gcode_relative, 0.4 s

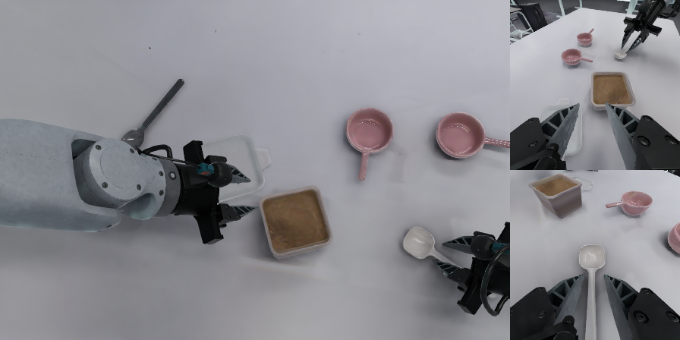R 339 -331 25, 33 55 -77, 87 -50 1, 29. L 381 -25 91, 23 -67 -71, -94 -33 0, 40. Camera 127 -64 978, 32 3 -95, 10 -99 0

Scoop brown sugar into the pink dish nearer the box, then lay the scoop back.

T1 G91 G1 X0.4 Y0.1 Z1.0 A22.6 B-12.8 C-2.7 S29.8
T2 G91 G1 X0.0 Y0.0 Z0.0 A0.0 B0.0 C0.0 S40.0
